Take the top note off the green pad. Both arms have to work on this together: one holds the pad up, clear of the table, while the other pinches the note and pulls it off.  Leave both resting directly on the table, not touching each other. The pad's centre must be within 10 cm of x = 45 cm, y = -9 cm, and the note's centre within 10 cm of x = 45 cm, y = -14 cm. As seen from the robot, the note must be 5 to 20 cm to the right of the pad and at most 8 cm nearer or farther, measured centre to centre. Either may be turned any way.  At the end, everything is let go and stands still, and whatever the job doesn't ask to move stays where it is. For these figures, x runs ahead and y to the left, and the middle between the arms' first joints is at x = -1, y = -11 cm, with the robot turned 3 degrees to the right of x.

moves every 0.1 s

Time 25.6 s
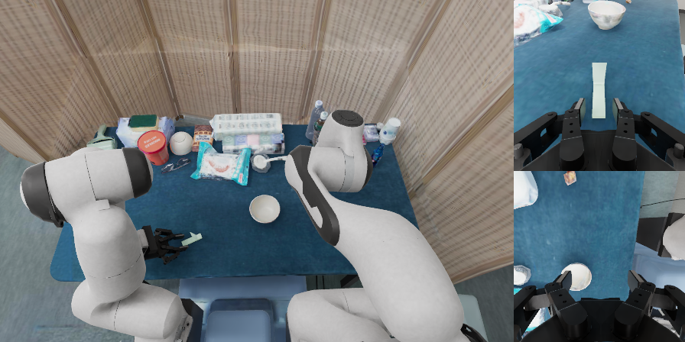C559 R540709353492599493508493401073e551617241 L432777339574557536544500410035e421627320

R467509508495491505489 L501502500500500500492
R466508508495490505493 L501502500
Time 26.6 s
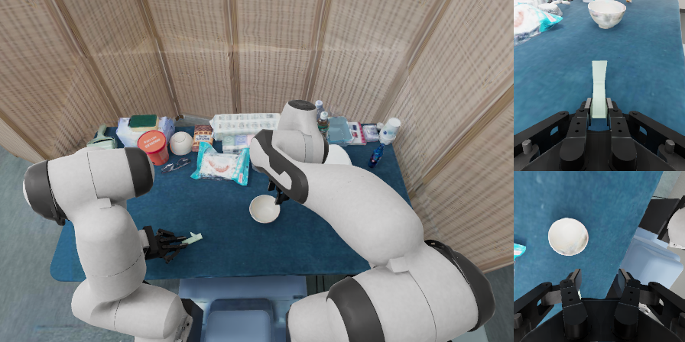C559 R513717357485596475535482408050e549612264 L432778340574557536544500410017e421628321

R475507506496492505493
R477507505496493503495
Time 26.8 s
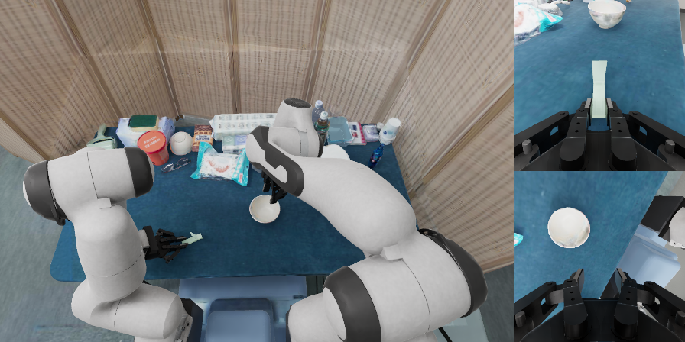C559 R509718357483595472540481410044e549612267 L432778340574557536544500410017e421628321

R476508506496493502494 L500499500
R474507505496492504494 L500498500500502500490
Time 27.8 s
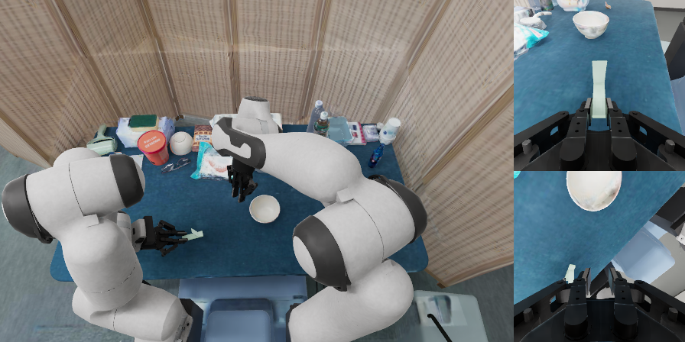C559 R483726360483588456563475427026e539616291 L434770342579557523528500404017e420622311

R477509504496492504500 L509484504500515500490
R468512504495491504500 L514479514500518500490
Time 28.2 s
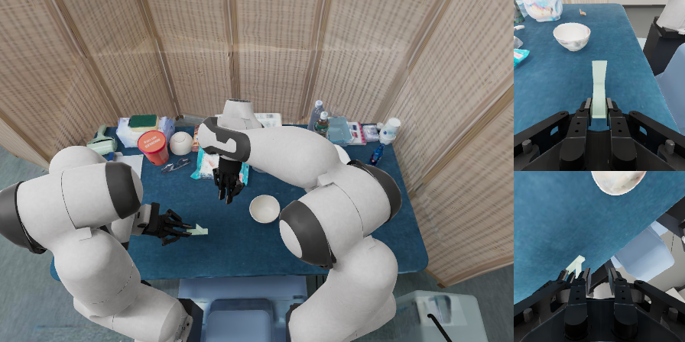C559 R472731360484584449572475436026e534620300 L439764345582557504504501400017e421619305

R479509502 L517487516499518500490
R481510500 L516489517499517500490
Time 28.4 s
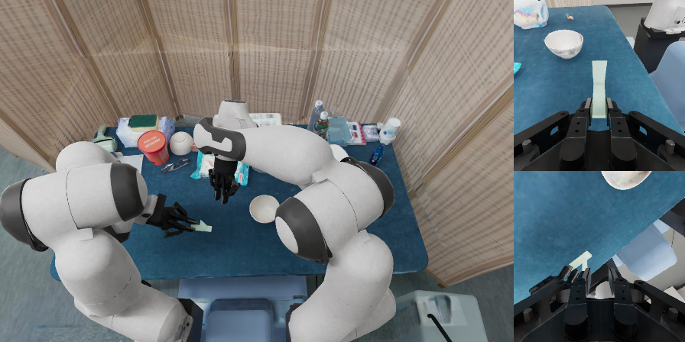C559 R467733360484584448573474437026e532622303 L443760349581558491488501401017e423619306

R483510500 L513492514499515500490
R490506500 L509496509499511500490
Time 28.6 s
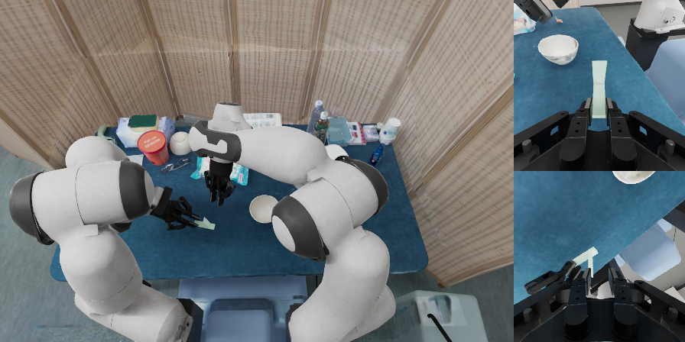C559 R464735360484584448573474437026e531623304 L446759352580558482478501403017e425620308

R494504500 L507496507499508500490
R494504500 L506497506500507500490
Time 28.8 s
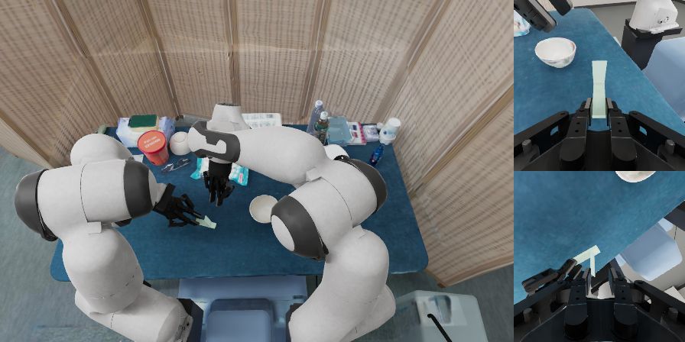C559 R464735360484584448573474436026e530623305 L447758354579558478472501404017e427621309

R494505500 L507497506500507500490
R494505500 L505498505499506500490
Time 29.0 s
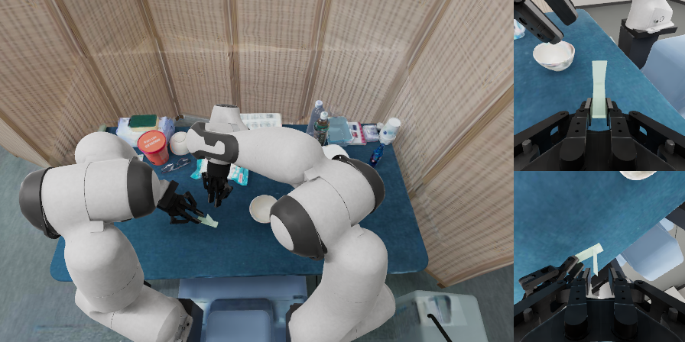C559 R462736360484584448573474436026e530624305 L449757355577558474468501405017e428621310

R497503501 L502499502499503500490
R497502500 L502499503499503500490
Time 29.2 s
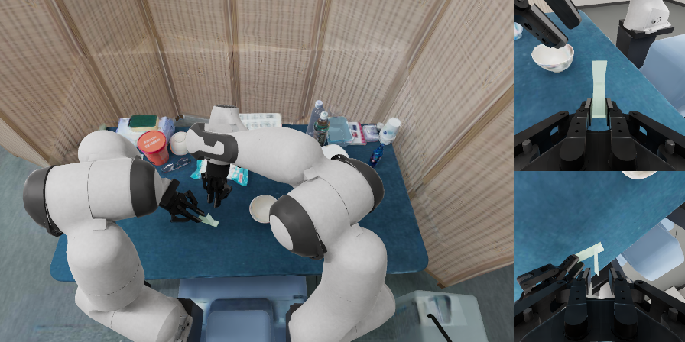C559 R462737360484584448573474436026e530624305 L449757355577557472466500406017e428622311

R497503500 L504499503500504500490
R496503499 L505499505500506500490
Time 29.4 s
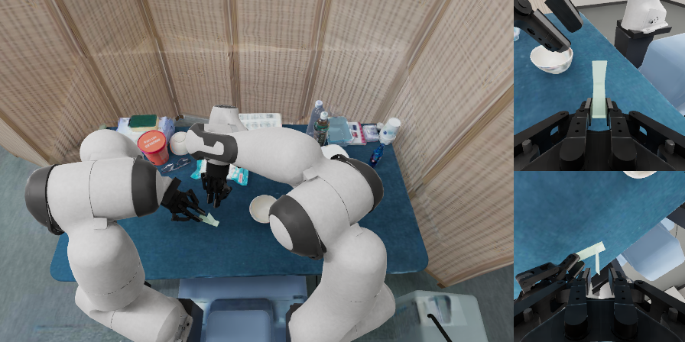C559 R462737359484584448573474436026e530624305 L450757356576557471464501407017e429622312

R497503500 L503500503500504500490
R498502500 L501500501
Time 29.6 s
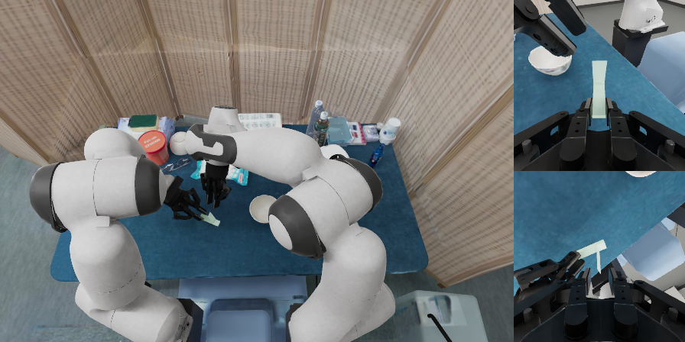C559 R461737359484584448573474437026e529624306 L451757357575558468461501408017e429623313

R499502501 L500499501499501500490
R499502500
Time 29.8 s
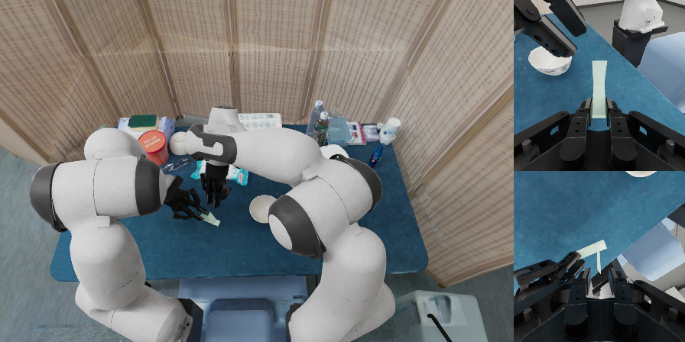C559 R461737359484584448573474436026e529624306 L451757357575557468460500408017e430623313

hold
hold
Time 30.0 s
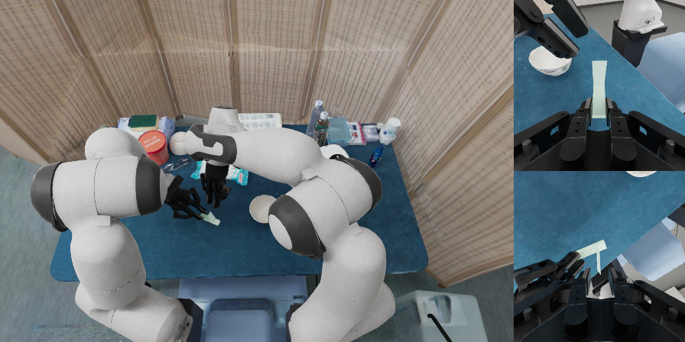C559 R461738359484584448573474436026e529624306 L451757357575557467460500408017e430623313

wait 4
R499504498
R497509495
R496516490
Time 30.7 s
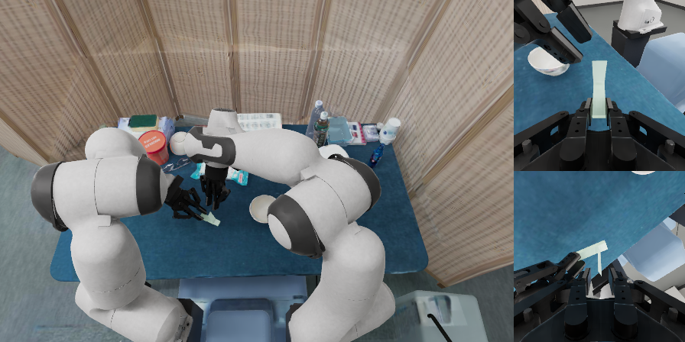C559 R460740358484583447573474436026e529624306 L451757357575557467460500408017e430623313

R496519488
R496517489
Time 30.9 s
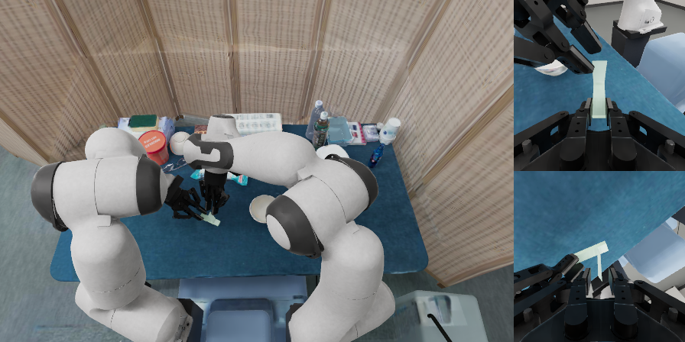C559 R460743356484583447573474436026e528625306 L451757357575557467460500408017e430623313

R497515491
R498509495
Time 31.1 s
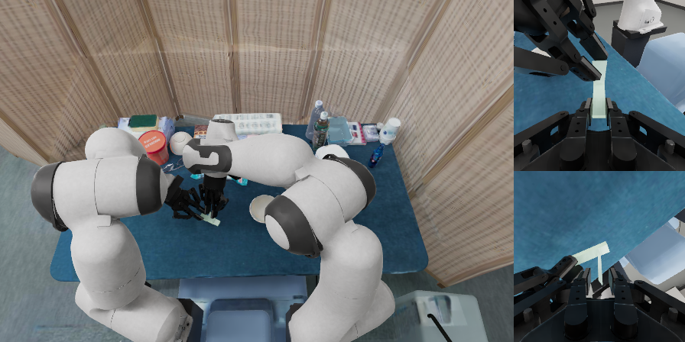C559 R459746354484584448573474436026e528625307 L451757357575557467460500408017e430623313

R499506497
R499501499501499500474
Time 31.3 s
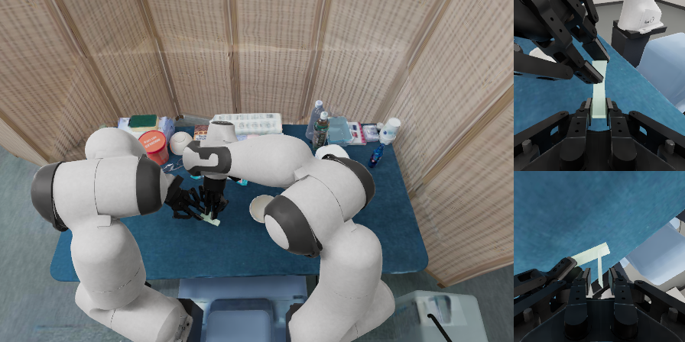C559 R459748353484584448573474436024e527625307 L451757357575557467460500408017e430623313

R500500499501499500474
R501500500500500500477
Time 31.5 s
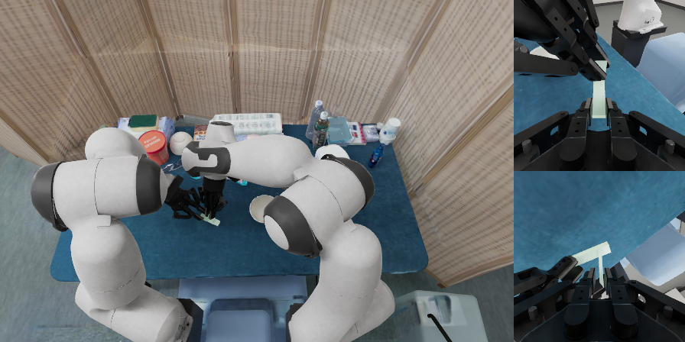C559 R458748353484584448573475437014e527625307 L451757357575557467460500408017e430623313

R502500500500500500486
R502499500500500500494
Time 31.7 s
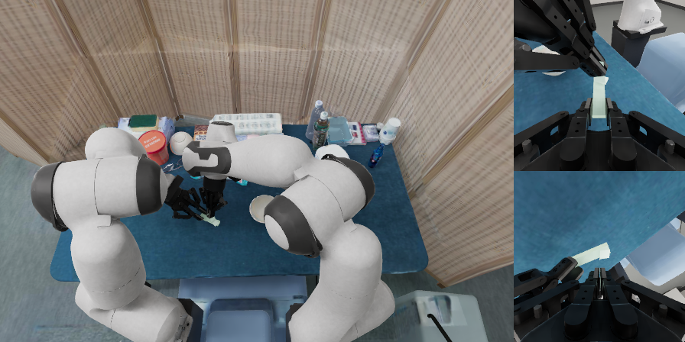C559 R458748353484584448573475436002e527625307 L451757357575557467460500408017e430623313

hold
hold
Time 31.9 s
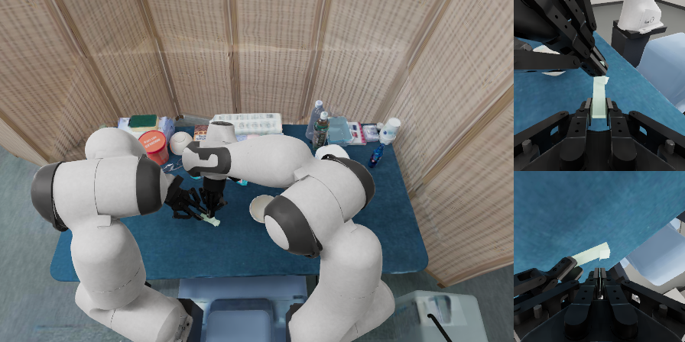C559 R459748353484584448573475436002e527625307 L451757357575557467460500408017e430623313

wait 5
R502497500
R503493500
R511489503
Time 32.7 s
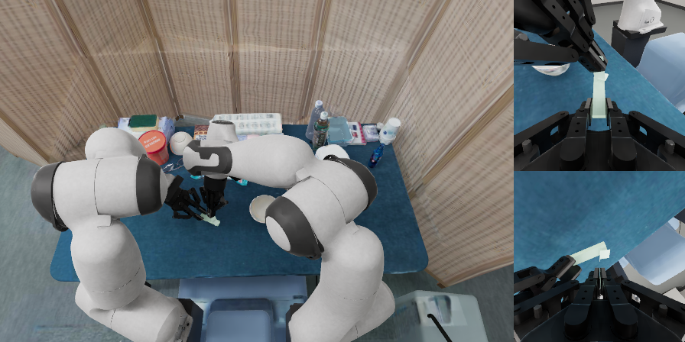C559 R460746353484584448573475436002e528624306 L451757357575557467460500408017e430623313

R517488506
R515493505
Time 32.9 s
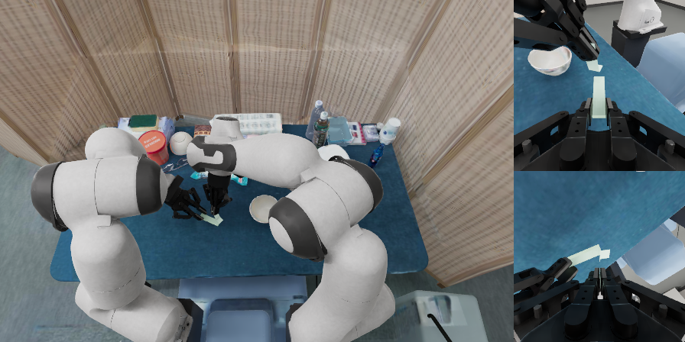C559 R463743355484584448573475436002e530623305 L451757357575557467460500408017e430623313

R511497504
R509500503
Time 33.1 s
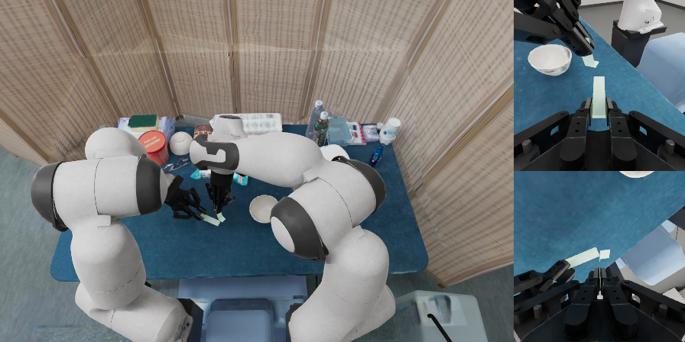C559 R465743355484584448573475436002e530623304 L451757357575557467460500408017e430623313

R511499505
R510499505
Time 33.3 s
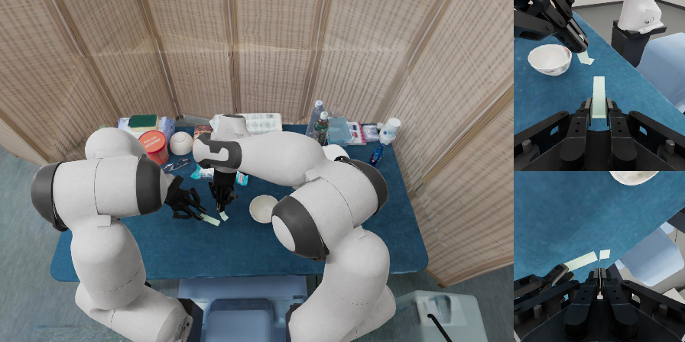C559 R468743357484584448573475436002e531623304 L451757357575557467460500408017e430623313

R507499503
R505500502
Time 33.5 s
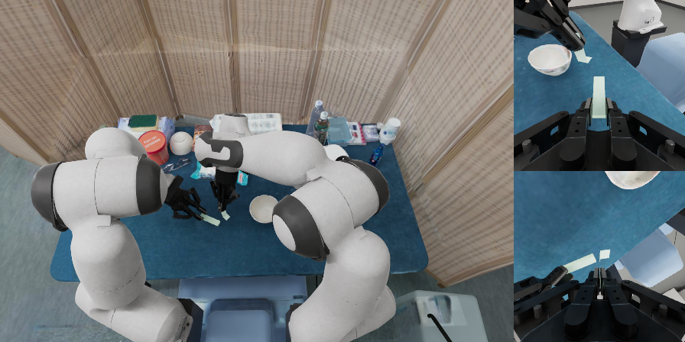C559 R469743357484584448573475436002e531623304 L451757357575557467460500408017e430623313

R506500503
R507500504
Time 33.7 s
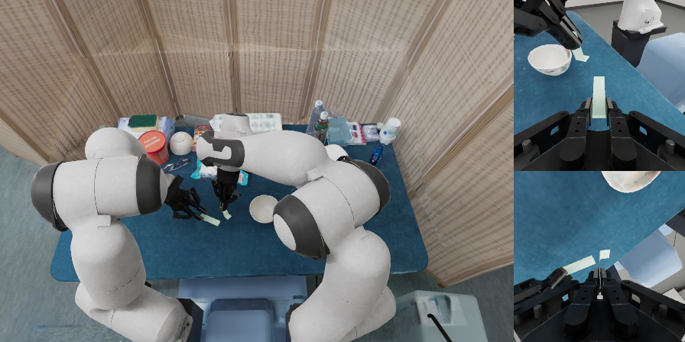C559 R470743358484584448573475436002e532623304 L451757357575557467460500408017e430623313

R506500503
R503500501
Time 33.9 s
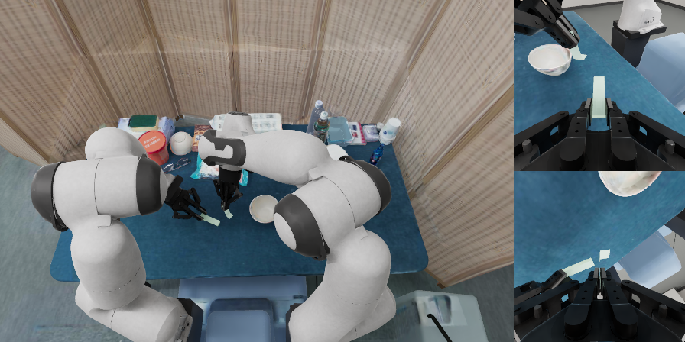C559 R471743358484584448573475436002e532623305 L451757357575557467460500408017e430623313

hold
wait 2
R503506508 L504503507
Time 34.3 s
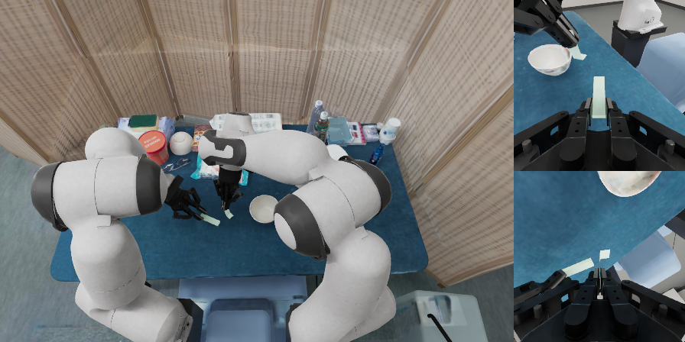C559 R472743358484584448573475436002e532623305 L451757357575557467460500408017e430623314

R508511516 L507506514
R512519525500499500498 L511511521
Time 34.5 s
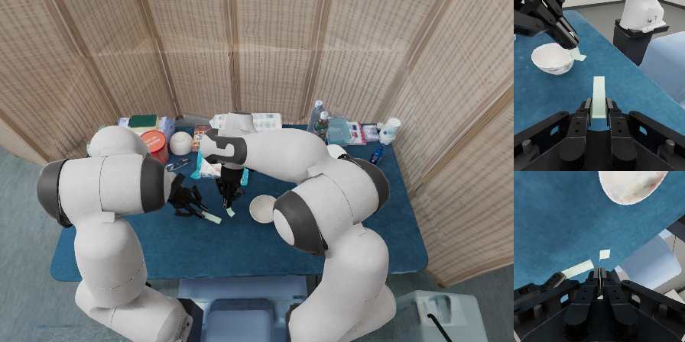C559 R473744361484584448573475436002e532624306 L452758360575557467460500409017e431624315

R513523527 L511514523
R510522525500498500498 L510513522
